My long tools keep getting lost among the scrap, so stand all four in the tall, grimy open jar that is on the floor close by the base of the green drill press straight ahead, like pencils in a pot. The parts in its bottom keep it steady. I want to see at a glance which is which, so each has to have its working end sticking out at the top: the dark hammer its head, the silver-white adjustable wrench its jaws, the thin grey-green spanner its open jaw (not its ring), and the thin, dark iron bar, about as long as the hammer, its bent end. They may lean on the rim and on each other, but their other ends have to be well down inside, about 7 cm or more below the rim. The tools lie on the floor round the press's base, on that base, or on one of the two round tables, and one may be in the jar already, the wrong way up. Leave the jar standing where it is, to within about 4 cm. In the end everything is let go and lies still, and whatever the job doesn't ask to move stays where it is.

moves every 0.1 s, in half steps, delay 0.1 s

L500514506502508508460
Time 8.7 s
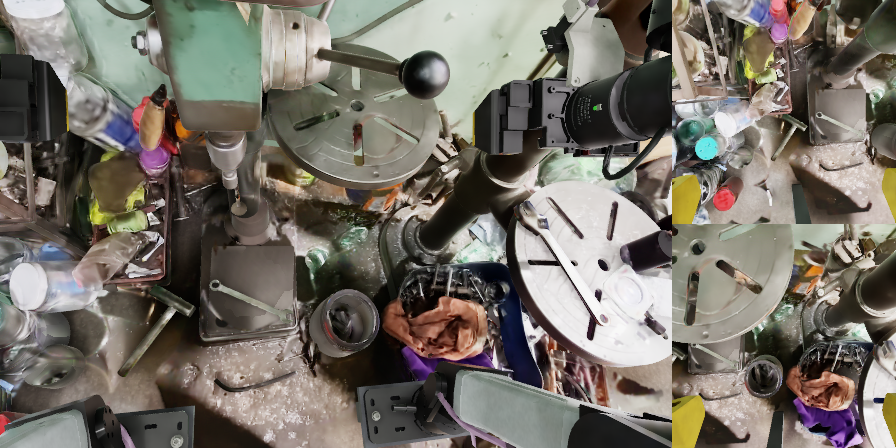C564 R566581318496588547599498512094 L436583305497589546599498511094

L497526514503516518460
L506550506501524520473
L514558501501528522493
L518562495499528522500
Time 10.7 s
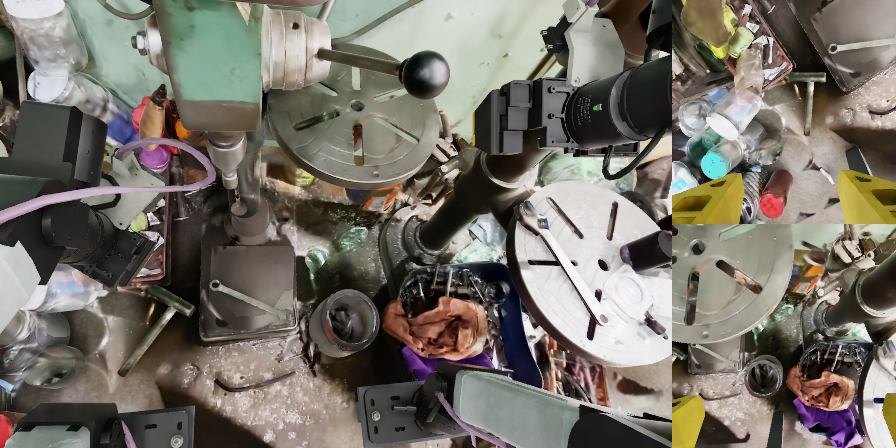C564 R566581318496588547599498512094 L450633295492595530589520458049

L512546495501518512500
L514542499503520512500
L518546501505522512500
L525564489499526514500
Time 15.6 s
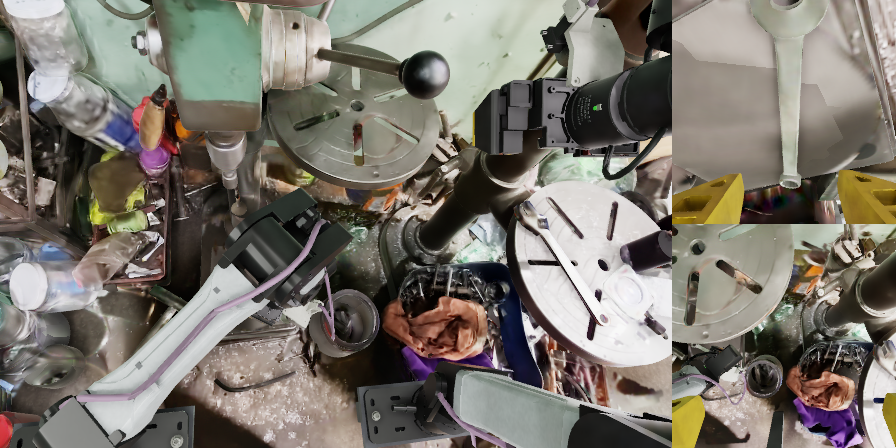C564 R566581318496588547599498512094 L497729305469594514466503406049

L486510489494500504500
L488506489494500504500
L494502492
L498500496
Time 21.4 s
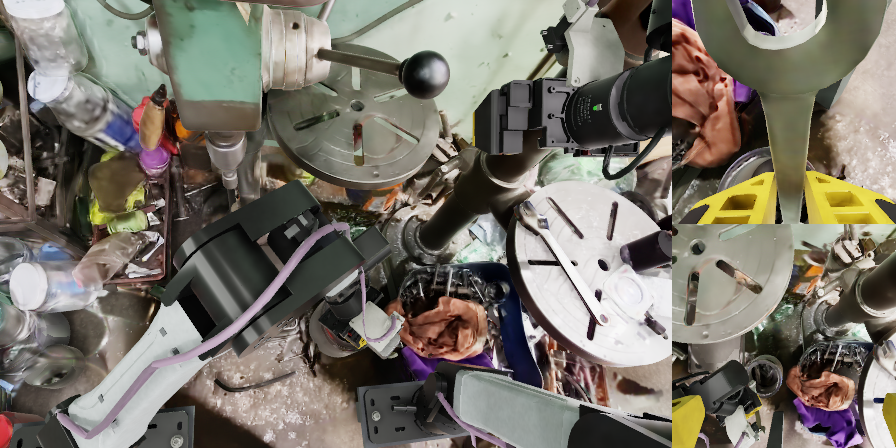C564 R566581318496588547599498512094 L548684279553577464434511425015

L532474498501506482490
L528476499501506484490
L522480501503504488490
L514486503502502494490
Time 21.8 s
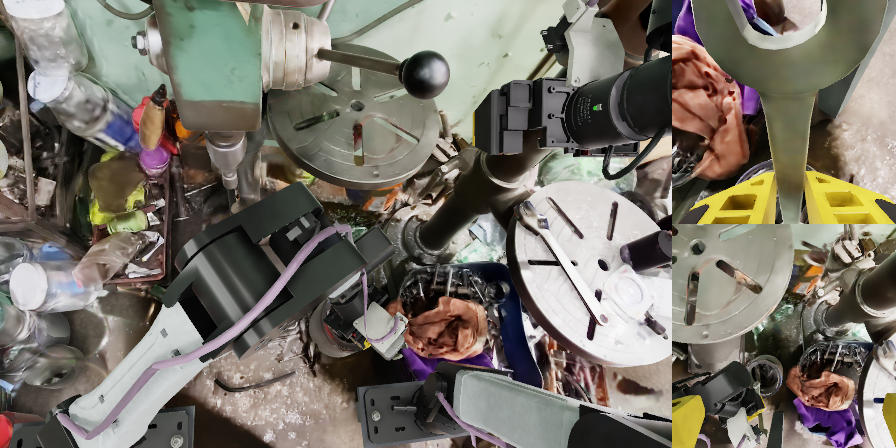C564 R566581318496588547599498512094 L551683278557574463433514427015

L506492502
L502494502
L500494504
L500496502
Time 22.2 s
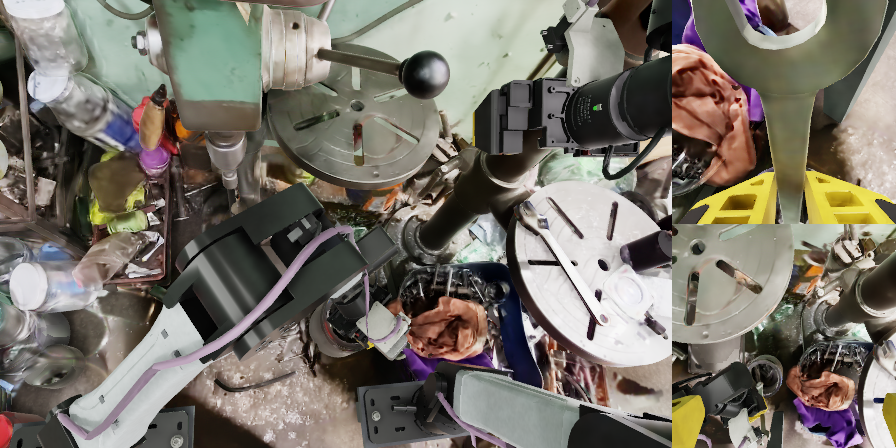C564 R566581318496588547599498512094 L552682278558573463433516428015

L500496502
L500496502
L500496502
L500496502
L500496502
L500496502
L500496502
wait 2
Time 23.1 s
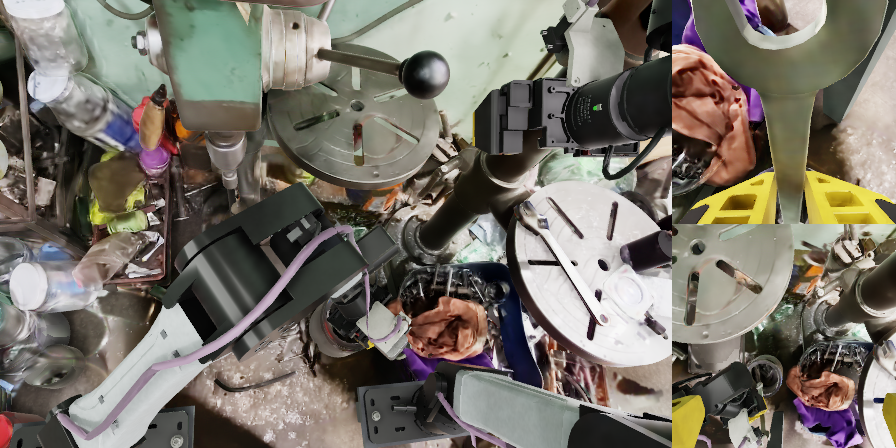C564 R566581318496588547599498512094 L552681278558573463433516428015

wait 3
L500514508504498500490
L503524514506498500490
L505546520508500502490
L507568524508500504490
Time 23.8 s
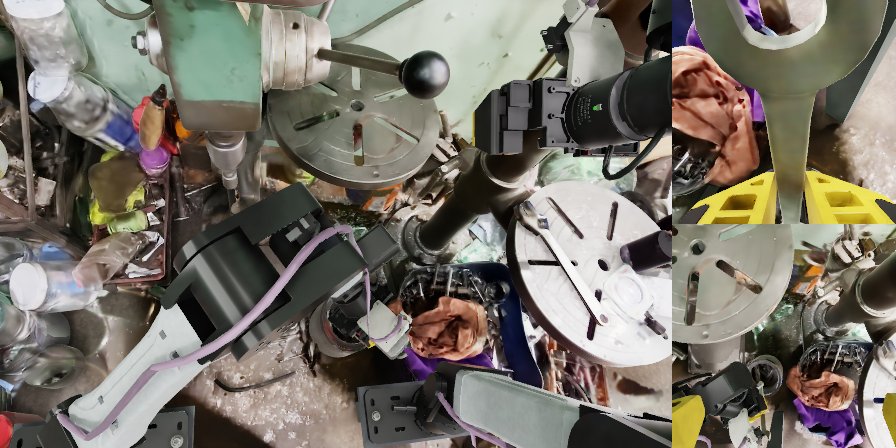C564 R566581318496588547599498512094 L552681279558573463433517428015

L501594524504500506490
L491610520500500508490
L485612517500500508490
L487604523500498506490
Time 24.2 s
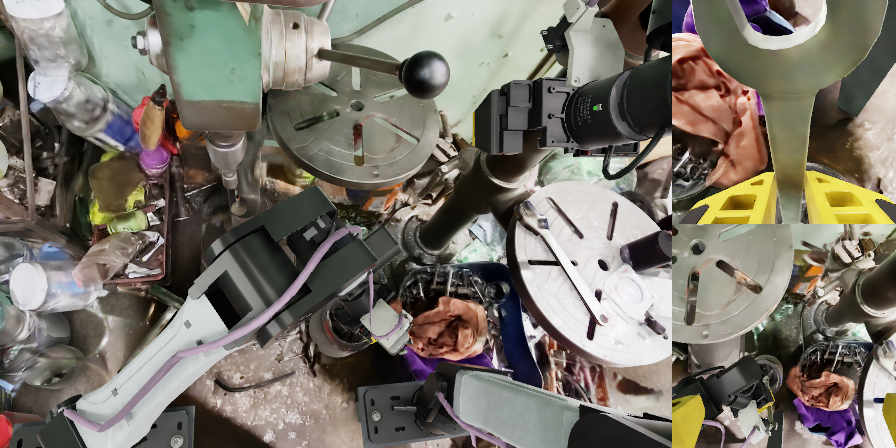C564 R566581318496588547599498512094 L555690282557573464432518429015

L489592525
L491586524
L489580517
L485578513
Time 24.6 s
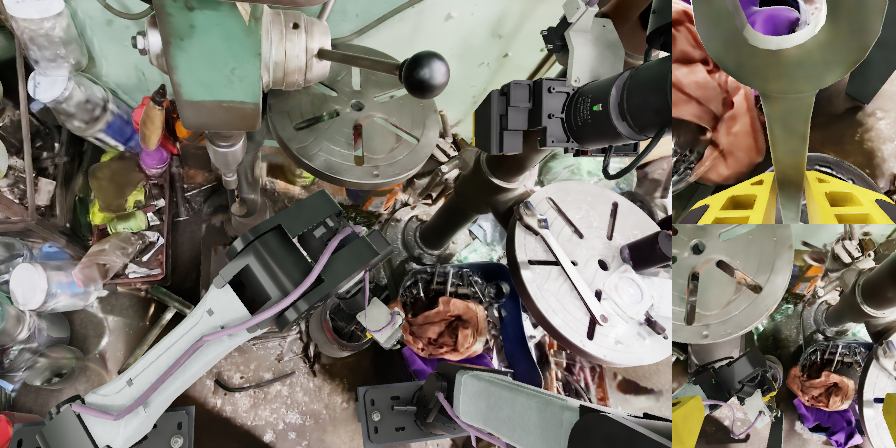C564 R566581318496588547599498512094 L556700286557574464432518429015

L483574511498498506490
L482572509498498506490
L474564503498498510522
L466560492497498512522
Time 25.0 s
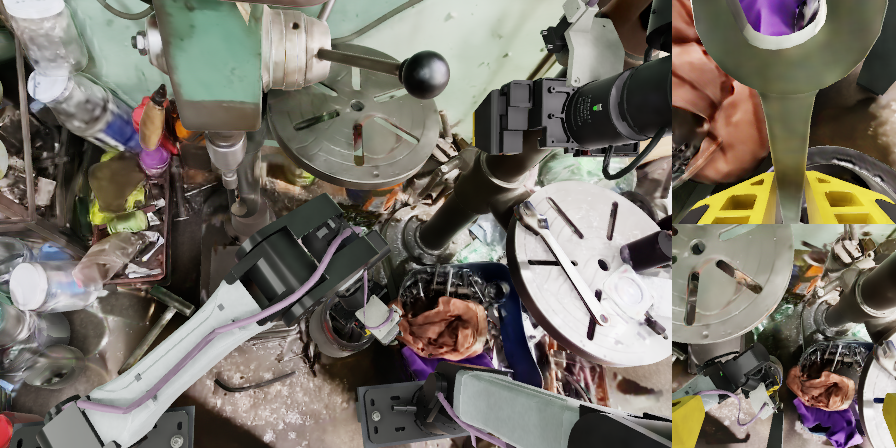C564 R566581318496588547599498512094 L557706289558574465432519429015

L453546488495500514518
L439540483493504516500
L424524504495494520500
L415506526497482524500
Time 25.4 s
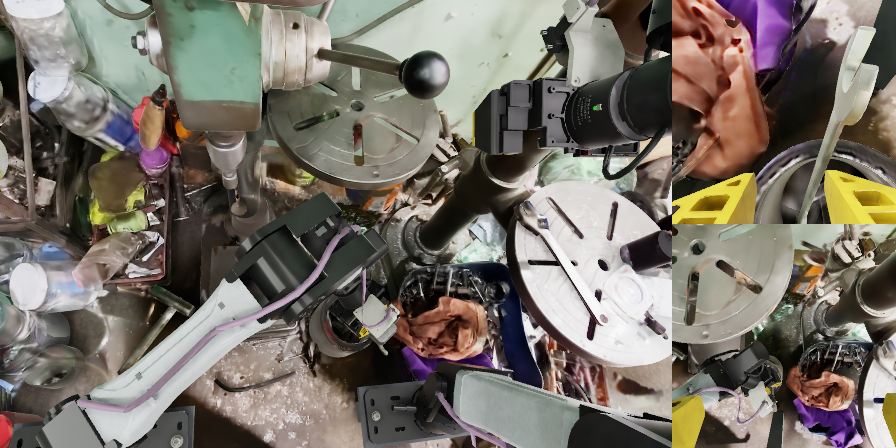C564 R566581318496588547599498512094 L557707289557574465432520430035

L418494500497476528519
L433480471501476530519
L448486451501480528509
L442492449501476528500
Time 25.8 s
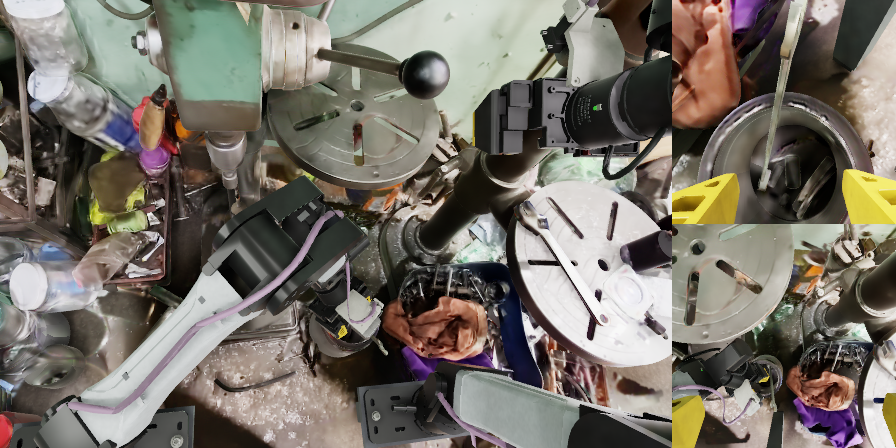C564 R566581318496588547599498512094 L544704289552580468437511423054

L430494457501470526500
L424494466499468526500
L423490480501466522500
L420488492503466518500
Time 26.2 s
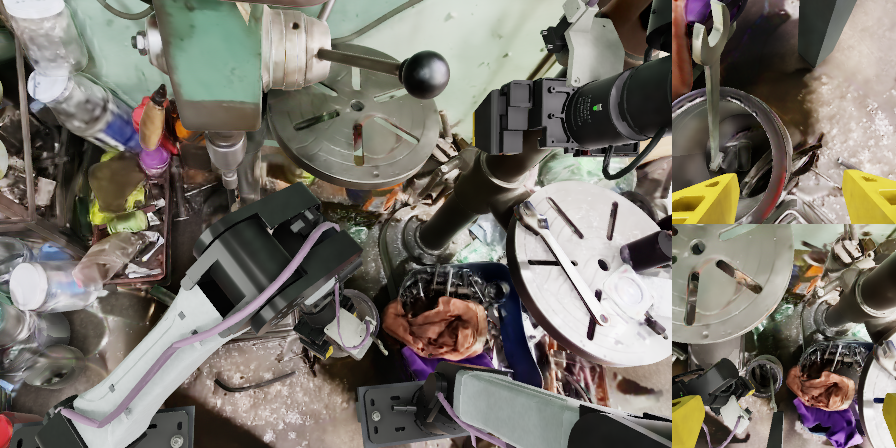C564 R566581318496588547599498512094 L535700280546584472444503417054

L412490492501464518500
L406494497501462518500
L404494501501462518500
L404496499501462518500
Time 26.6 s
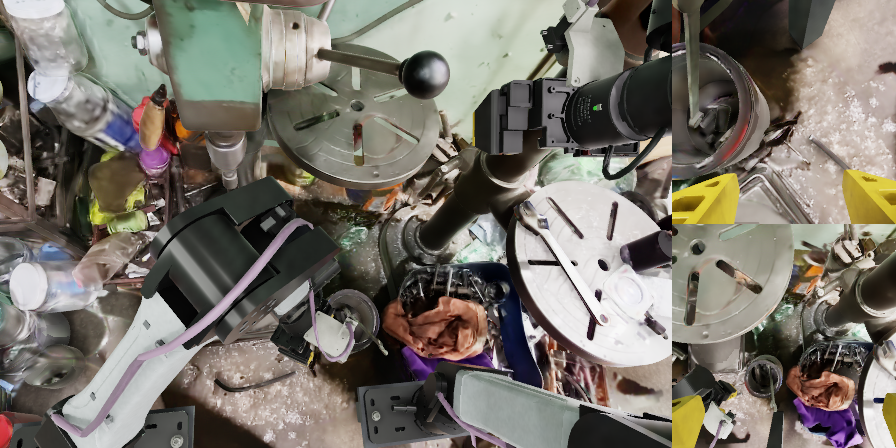C564 R566581318496588547599498512094 L524695277544587479457499410054

L402496497499462516500
L402496497499462516500
L404498495499464516500
L402500497499462516500
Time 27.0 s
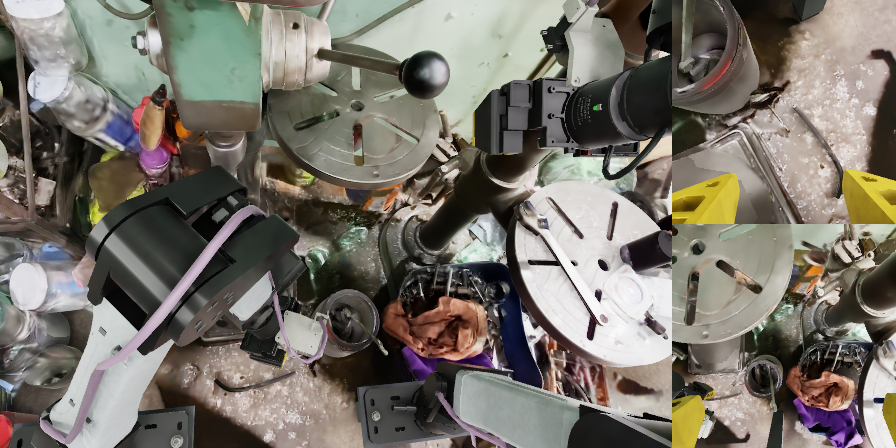C564 R566581318496588547599498512094 L510692277542589485473497404054

L400502495499462516500
L408504496497466516500
L408508500497464516500
L406510503495460516500
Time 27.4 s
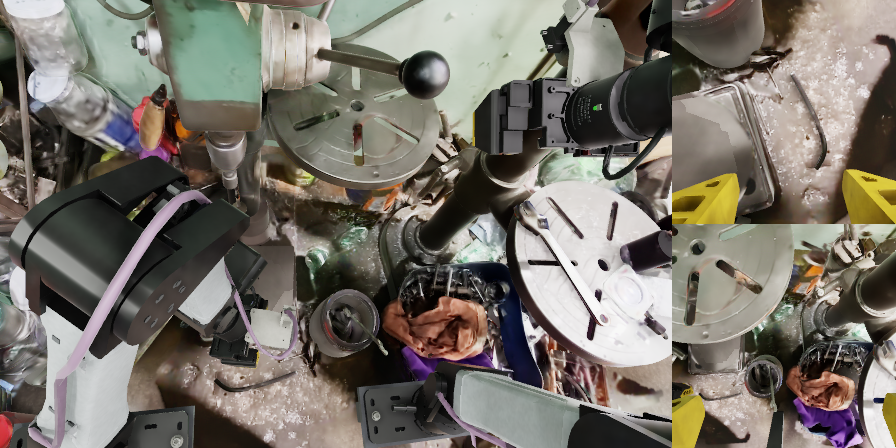C564 R566581318496588547599498512094 L498690277541591492489496401054

L416512498495466516500
L414516500493464516500
L412518502495460516500
L424518498493466514500
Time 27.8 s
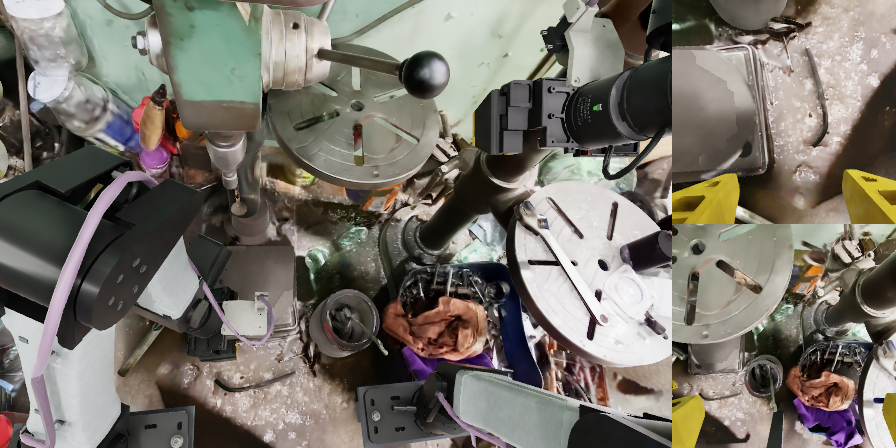C564 R566581318496588547599498512094 L486690280538592499511495401054

L422524500493464516500
L422528508493462516500
L434528501493468514500
L432544499489464515500
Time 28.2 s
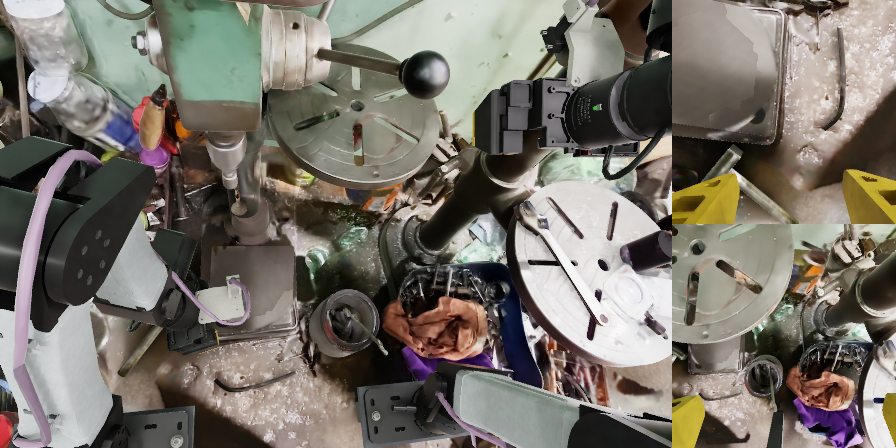C564 R566581318496588547599498512094 L475691284535594507530496405054

L434556501487462515500
L444552499487466513500
L440558503487462515500
L442566505487462515500
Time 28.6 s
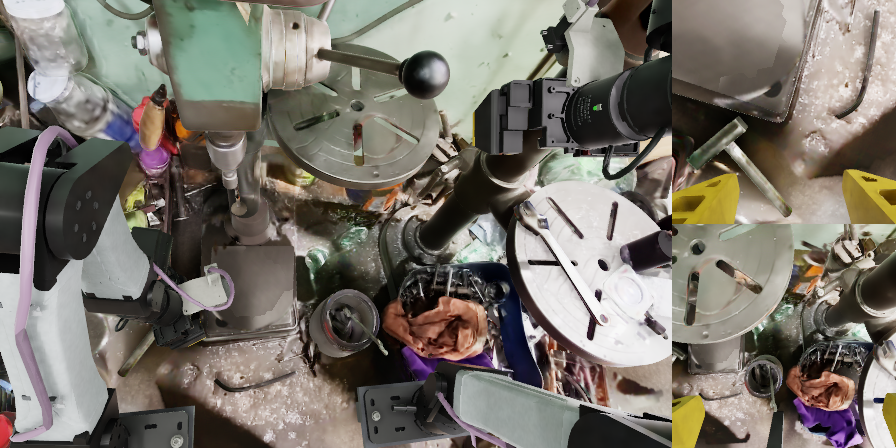C564 R566581318496588547599498512094 L467696288529595510546495411054

L446566497485464515500
L446574493485462515500
L448578493485460517500
L448580492485460515500
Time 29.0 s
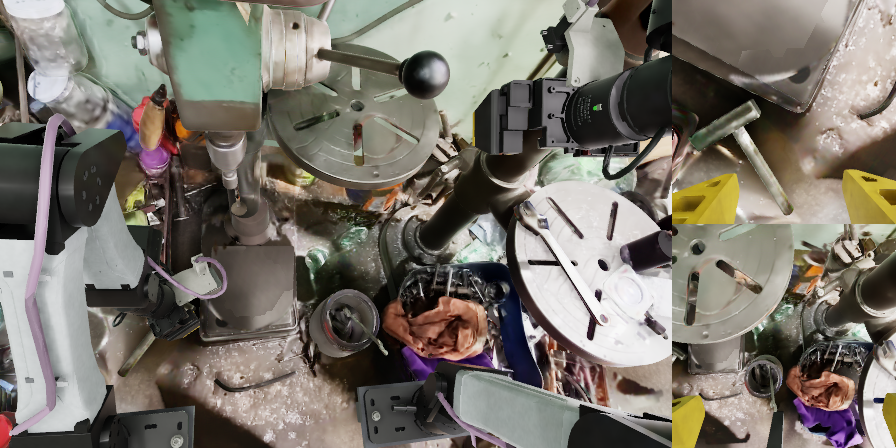C564 R566581318496588547599498512094 L461705292524597511560495420054

L449586488485462515500
L451588484485462515500
L455588478483466515500
L455590476485466513500
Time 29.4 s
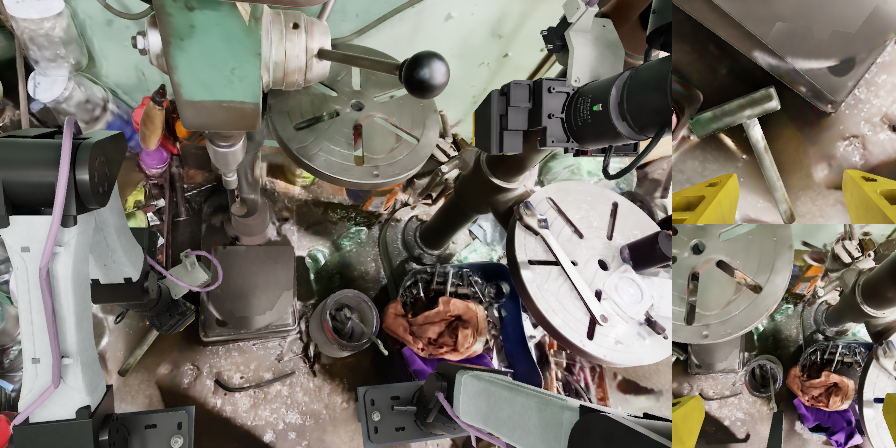C564 R566581318496588547599498512094 L455715295518598512571496430054

L455592474485466513500
L455592472487466513500
L466572464487474511500
L474562459488478509500
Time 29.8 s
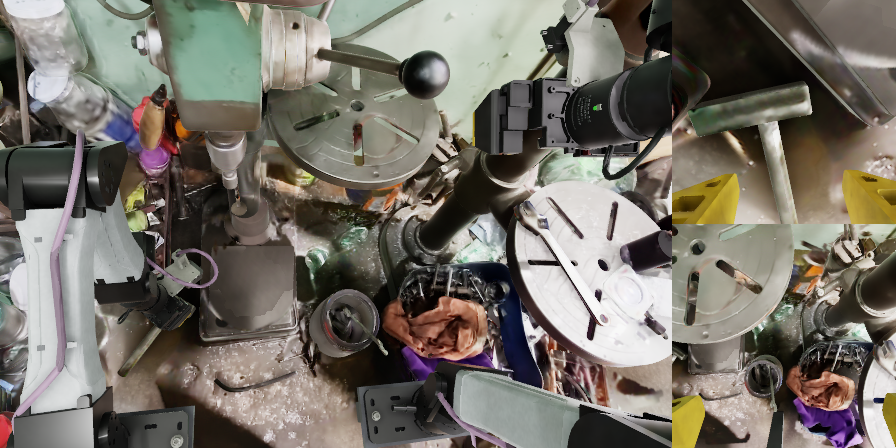C564 R566581318496588547599498512094 L449728299512599512581497442054

L478556459488482509500
L480558457488484509500
L482554453488486507500
L482548451488488507500
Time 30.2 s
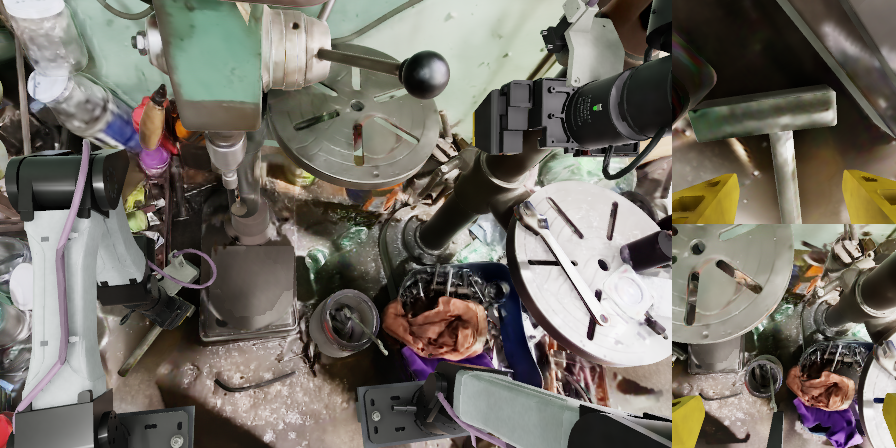C564 R566581318496588547599498512094 L447735300509599513585499447054

L484544449488488507500
L486540449488490505500
L488540449486490505500
L488538449486490505500
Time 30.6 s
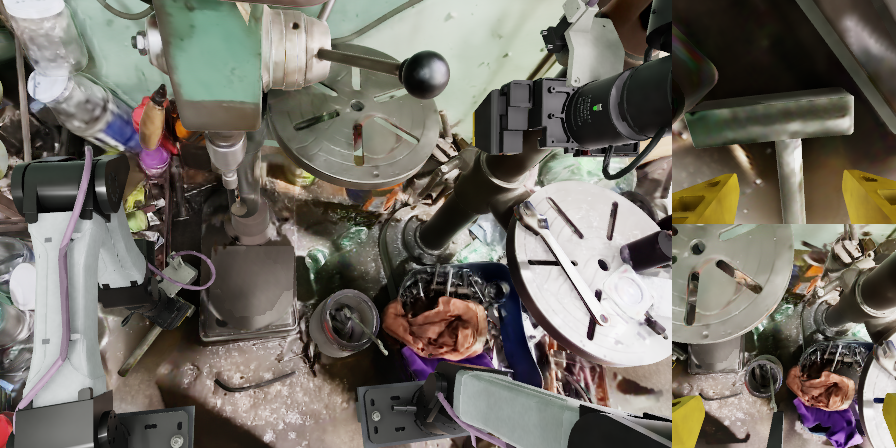C564 R566581318496588547599498512094 L446738300508599514586500449054

L489538447486490505500
L491534441486490505500
L493530438484492505500
L493526440486492505500
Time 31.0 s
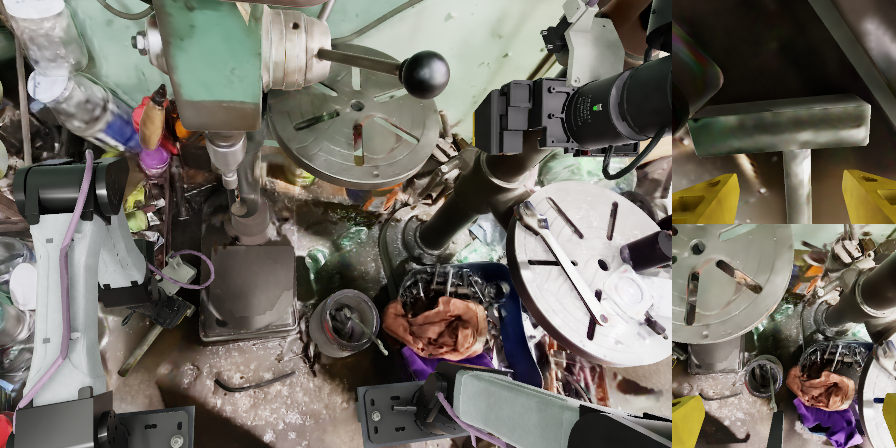C564 R566581318496588547599498512094 L445741301508599514587500450054

L493522444486492505500
L495522444486492505500
L495522444486494505500
L494520452488494503500
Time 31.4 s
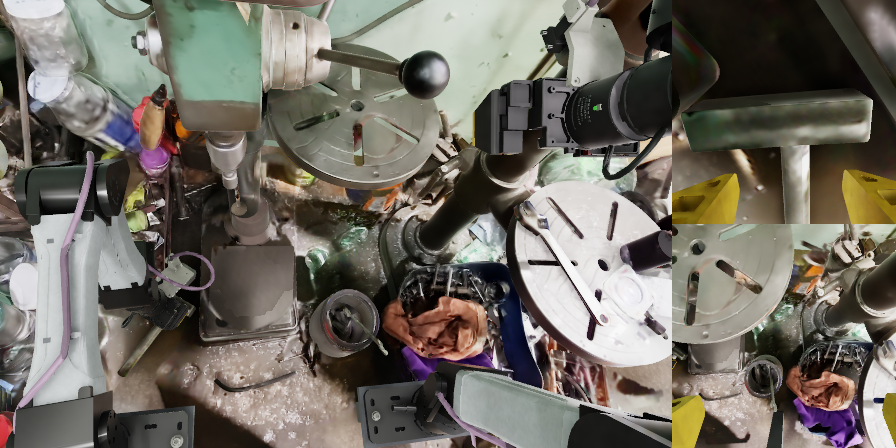C564 R566581318496588547599498512094 L445742300507599513587500451054

L495512470492496502500
L497502486
L500498496
L502498496
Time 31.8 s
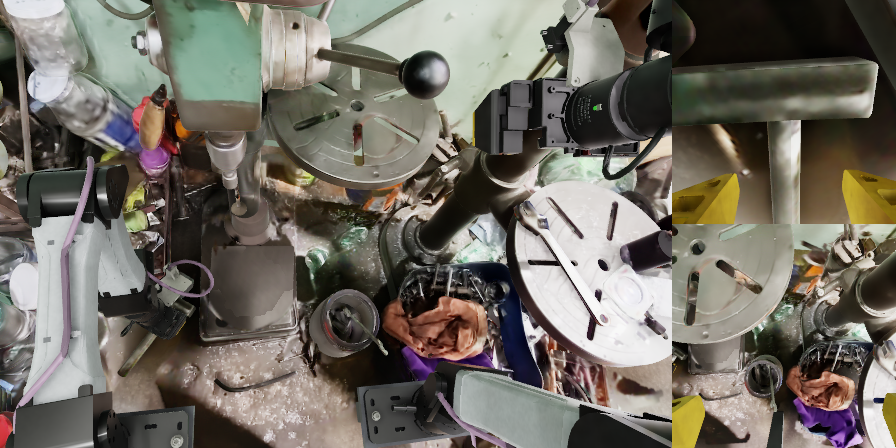C564 R566581318496588547599498512094 L444744295505599509588500453054

hold
hold
hold
hold
R508512502500488496460 L498514504
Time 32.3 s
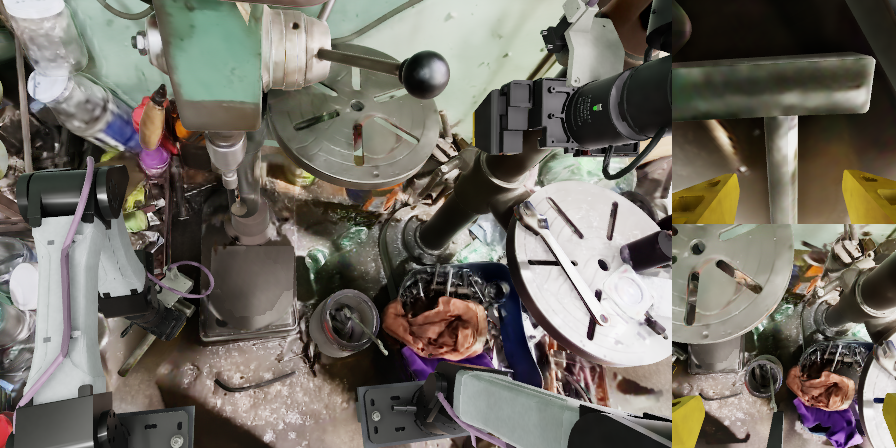C564 R566581318496588547599498512094 L444744295505600508588499453054

R518524507500476492460 L496528508
R534546504496476492477 L496540506
R544558500494476492500 L498542500
R546560498494478492500 L500538496
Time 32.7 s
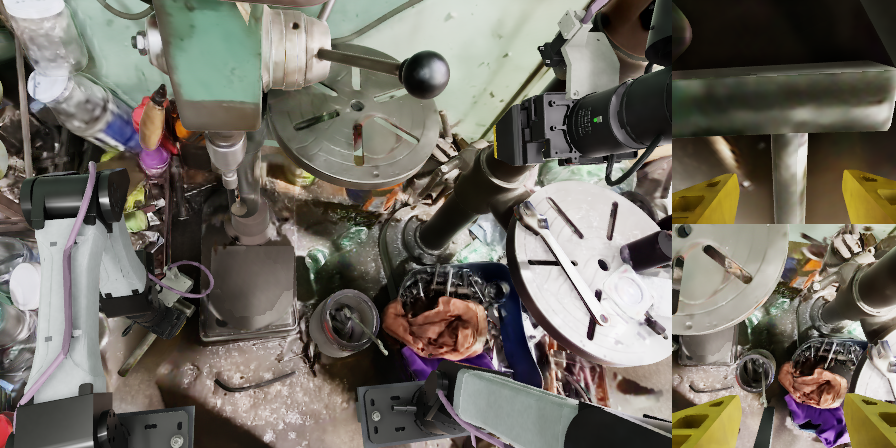C564 R570587318496590543598496517054 L443748296505599509589500454054

R546558496496478494500 L502528492
R546558494496478494500 L502520494
R544558494496478494500 L500514496
R544560494496478494500 L500510498500502500460
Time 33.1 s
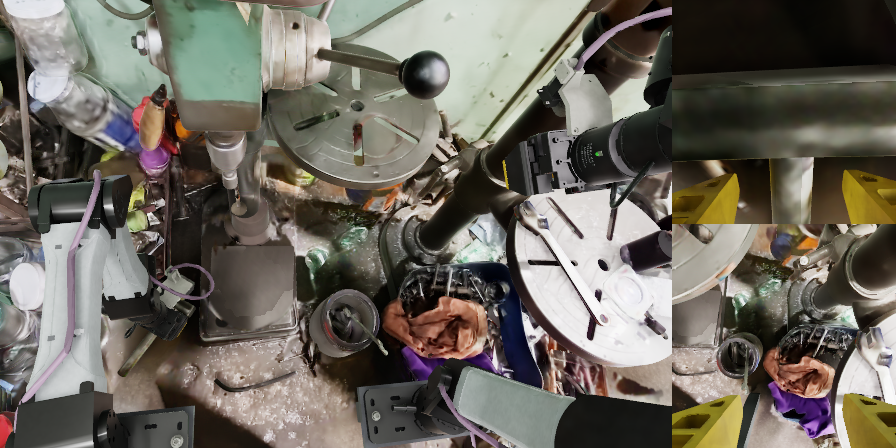C564 R580598316496593537597495523053 L443751296505599509589500454054

R544562494496478496500 L500508496500502500460
R546566492494478496500 L500506496500502500466
R549568490492478498500 L498498504504502502481
R547570488492478498500 L495492512510502502481
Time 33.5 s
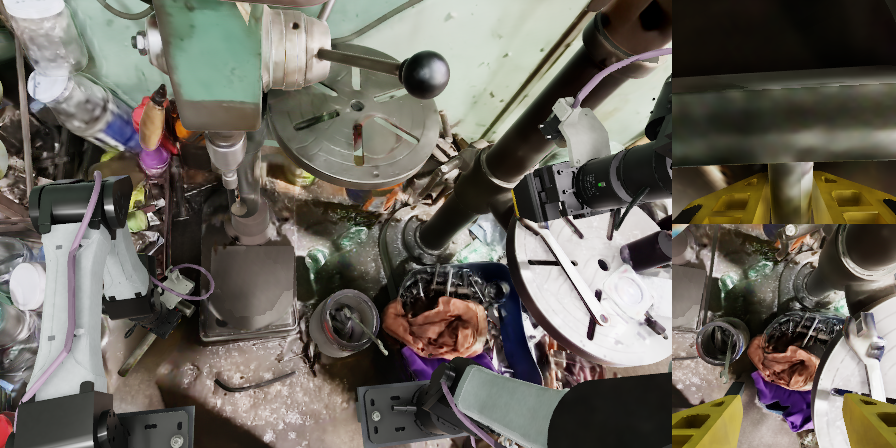C564 R588608313497595532596494529053 L443752296505599509588500453020

R547570486492478498500 L493484520516504503481
R547570484490482502500 L496468496512504501490
R549568484488486503500 L499452476510504498490
R547564484486490505500 L501442472508506496490
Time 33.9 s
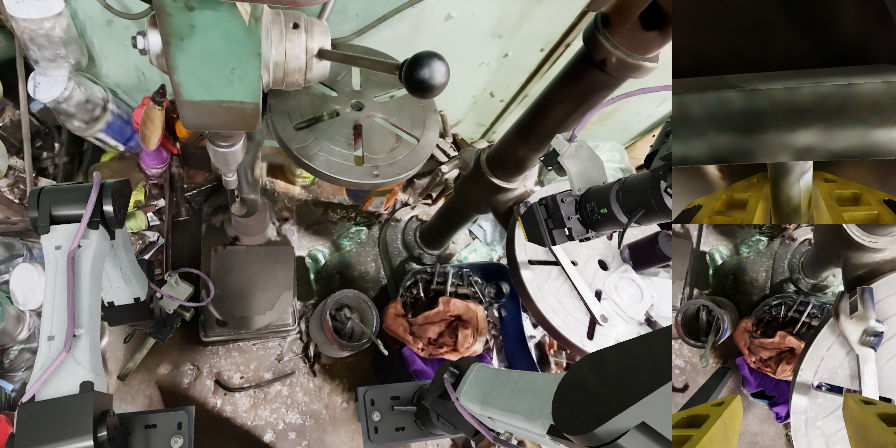C564 R597619310496597526594495534053 L444751292505599510588500453020

R533546490490490504500 L508424492510508492490
R520528497494490502500 L511406527517510489490
R514516501496490500500 L511394557525510485490
R508512498496492502500 L506414576531508487490
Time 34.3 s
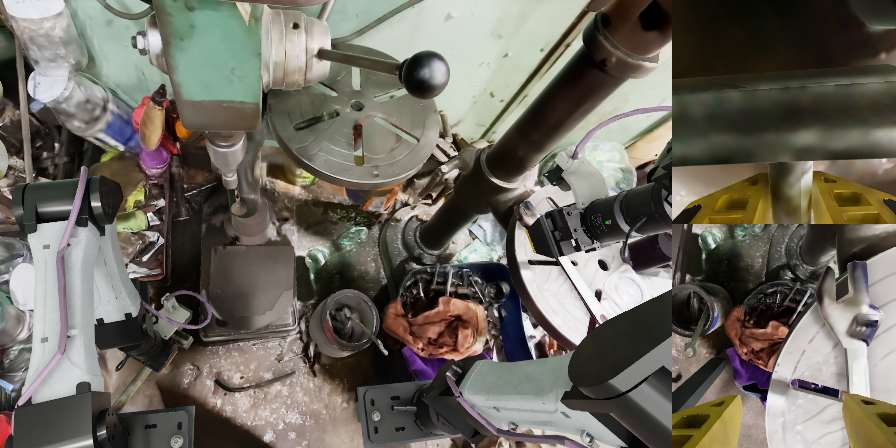C564 R603625309494597522593497536053 L446742277508600500588493453020

R510510500494494502500 L519418571529510485490
R514508503494494500500 L534416550523514481490
R518506505496494498500 L551404528515518477490
R514504501496494500500 L547420520513516479490
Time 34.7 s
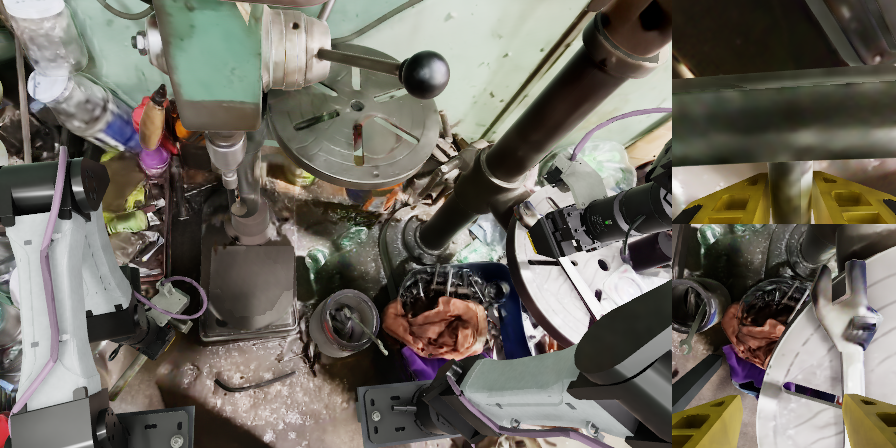C564 R605627309494598520592498538053 L446733283511599509587495452020

R514504501496494500500 L555422523513518477490
R516504503496494500500 L559420527515518475490
R518506503494494500500 L563404531517520473490
R514506501494496500500 L554420535519516475490
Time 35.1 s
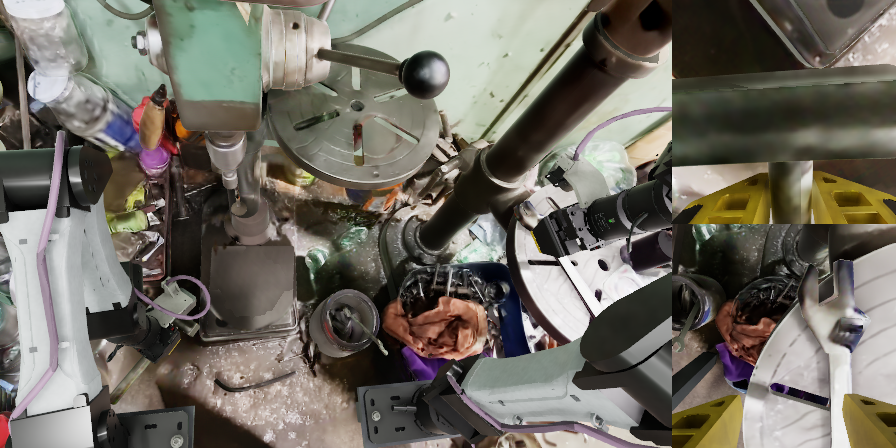C564 R607627310494598519592497540053 L451724281517598507584489447020

R514506501496496500500 L558422537521516473490
R514506501496496500500 L564420533521516471490
R520506503494494500500 L575406528520518469490
R516506503496494500500 L567422527518516469490
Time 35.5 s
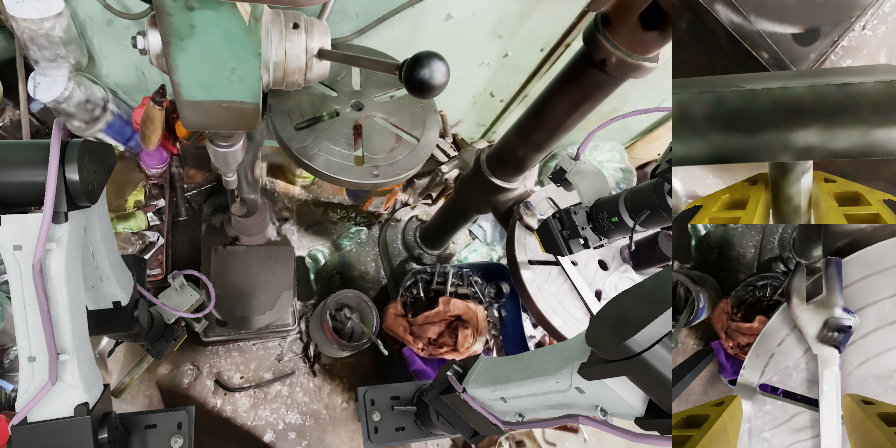C564 R610628311495598518591497541053 L457712282523597509579487441020

R512506501496496500500 L571422531520514467490
R510508498496496500500 L574420536522514467490
R512508503496496498500 L582406534526516465490
R514510505496496498500 L596400539528520461490
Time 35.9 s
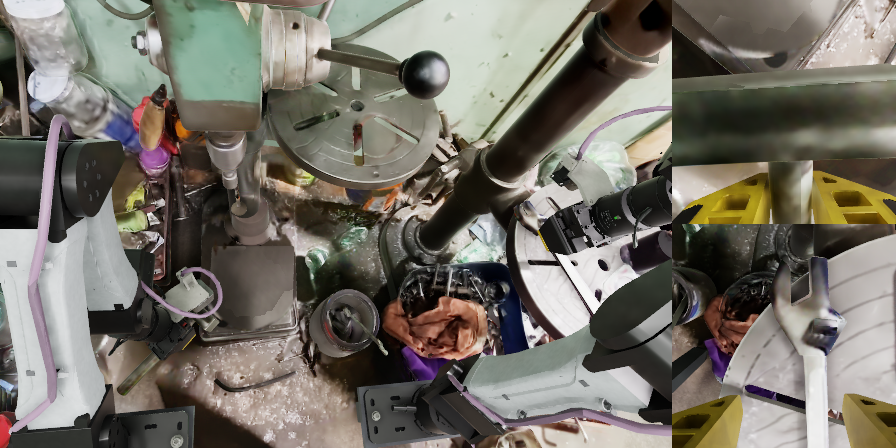C564 R612629312496598517591496542053 L463704282529595510575485435020

R516510505496496498500 L604404545530520457490
R516508505496496498500 L608408551530520457490
R512506503 L588426548528516461490
R512506503 L594430545526518459490
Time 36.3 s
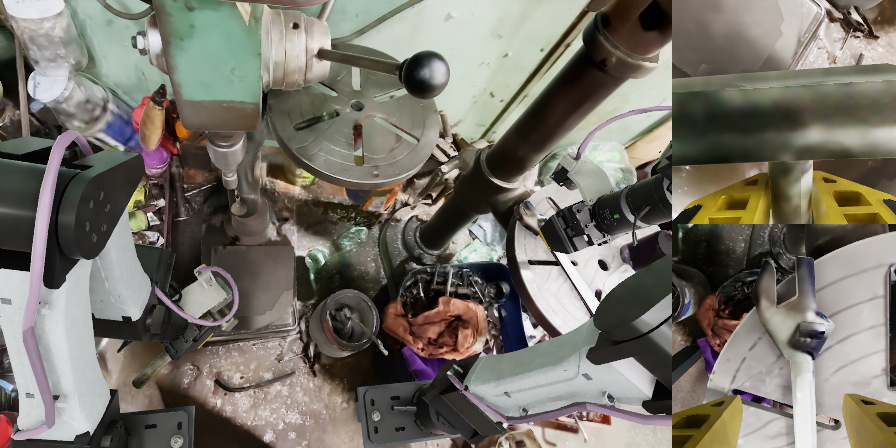C564 R614631313497599517590495543053 L473694282536592513567483428020

R512508503496496498500 L606432547526520459490
R516510505 L622426552530524457490
R512508501 L609428555530522457490
R508504500 L613426560530522455490
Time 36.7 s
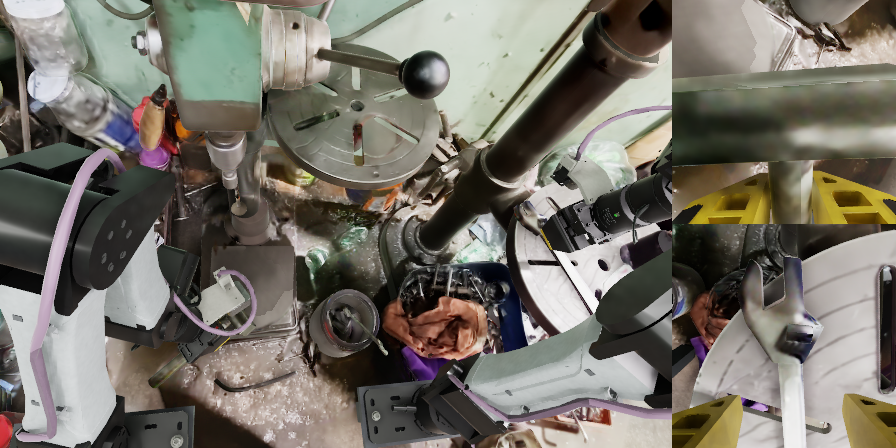C564 R616632314498599516590494544053 L481691280541590510560481423020

R504502498 L623424564532522454490
L609428569532520457490
R500502496 L625422570536524454490
R500502496 L605424573534518454490
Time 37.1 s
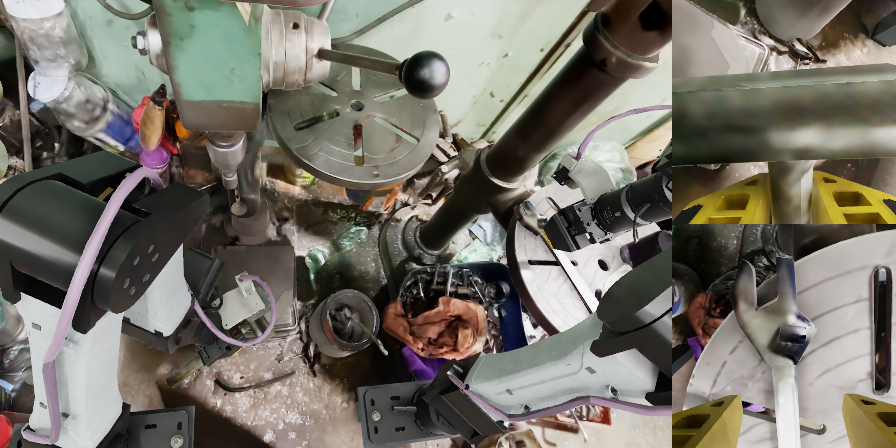C564 R616632315499599516590494544053 L489690279546589506554478419020

R500502496 L591426572534514456490
R498502496 L611422571534520452490
R498502496 L607424567532518454490
R496502496 L631418566534526450490
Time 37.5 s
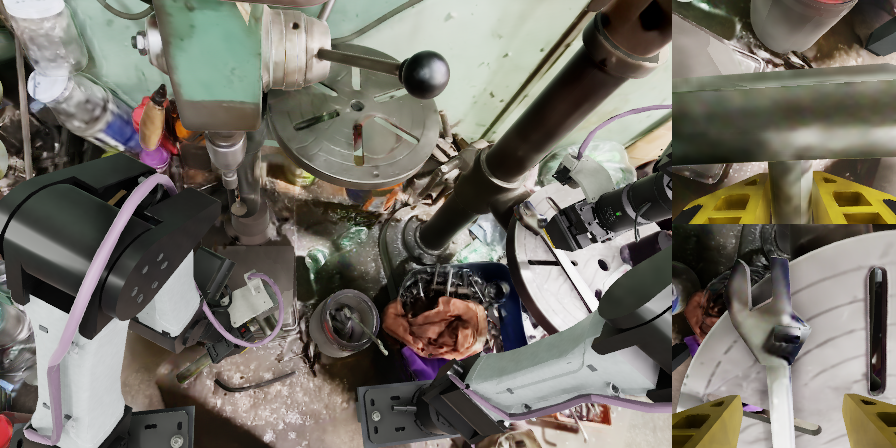C564 R617632315499599516589493545053 L492690280548588507552478418020

R496502496 L615420566532522450490
R498500496 L631416564533526448490
R498500498 L617420562530522449490
L605422559530518451490
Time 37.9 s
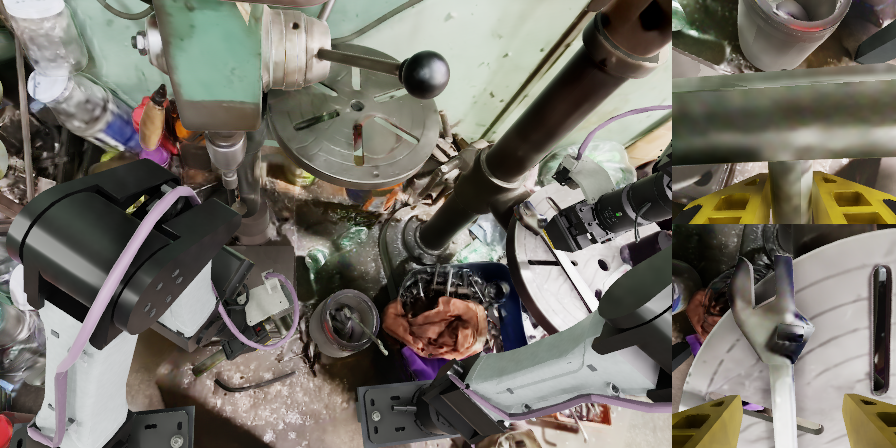C564 R617632315499599516589494545053 L499688281551586506546478414020

L619420558529522447490
L611422555528520449490
L635416557529526445490
L625414558531524445490
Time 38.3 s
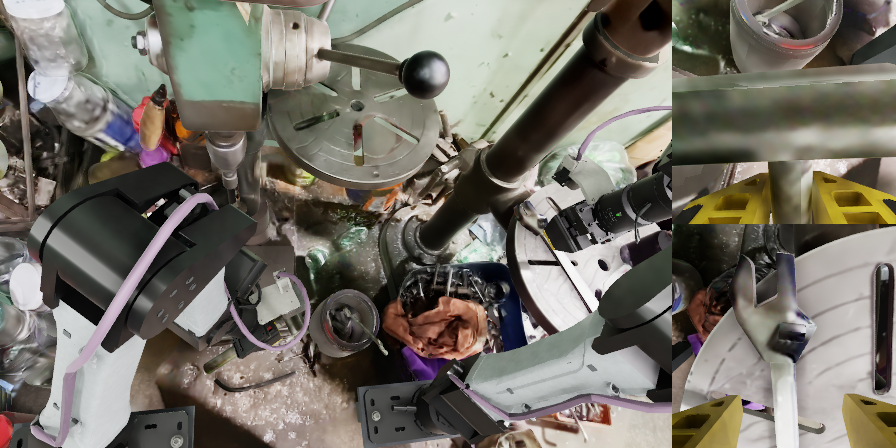C564 R617632315498599515589494545053 L505688282553585505543478412020

L615412560531522447490
L629408558531524443490
L619410556529522445490
L613410556529522447490
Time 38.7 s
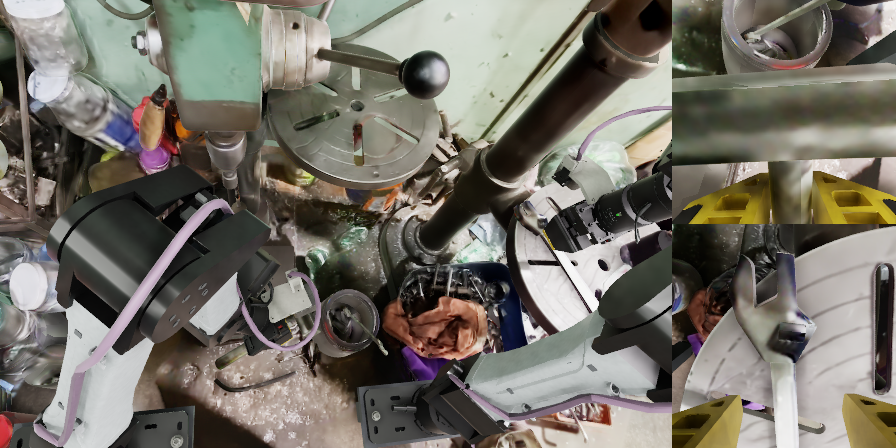C564 R617632315498599515589494545053 L510688283556583504539478411020

L602410553529520447490
L594410553528518449490
L621406556529522443490
L621406556529522443490
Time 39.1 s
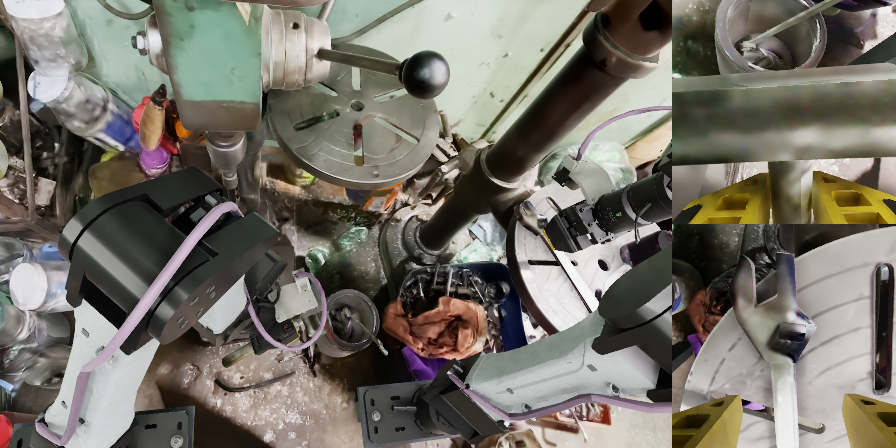C564 R617632315498599515589494545053 L512688283557582503537477410020

L614408552529522445490
L624406546529524445490
L636410541527528445490
L628412538527526447490
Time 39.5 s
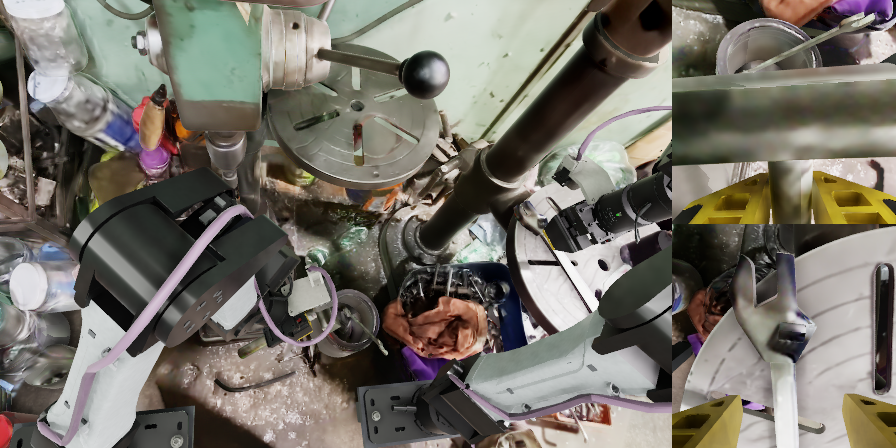C564 R617632315498599515589494545053 L519686286562579503533478408020

L612410539524522449490
L588408536522518451490
L608406539525522447490
L608408541526522449490
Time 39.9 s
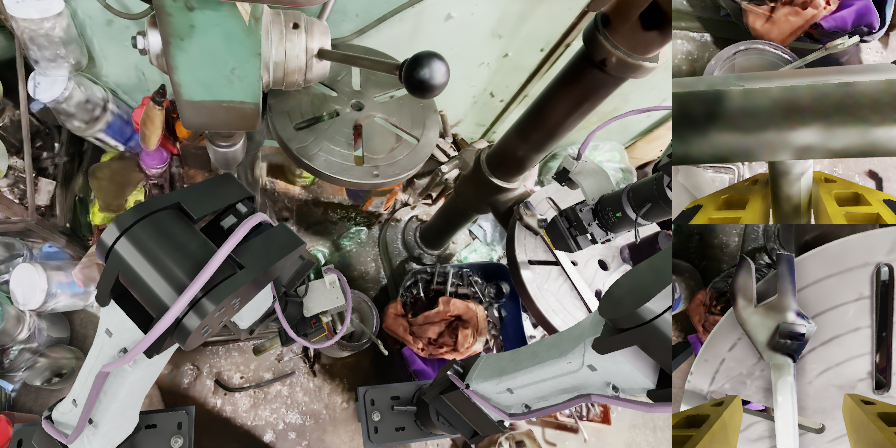C564 R617632315498599515589494545053 L525686286564577501528478407020

L604406541526520449490
L622398540529524445490
L614400538527522445490
L608400537527522447490
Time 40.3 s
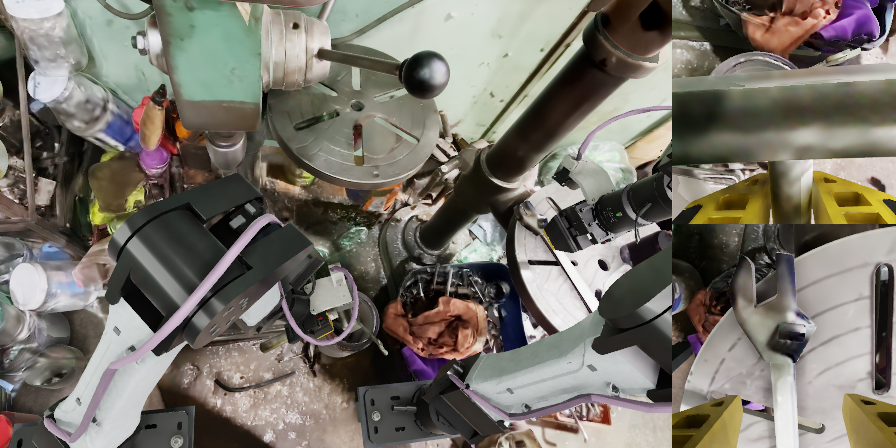C564 R617632315498599515589494545053 L529686287565576500526478406020

L624394540527524443490
L616394540527522443490
L610394539527522445490
L596392535527520445490
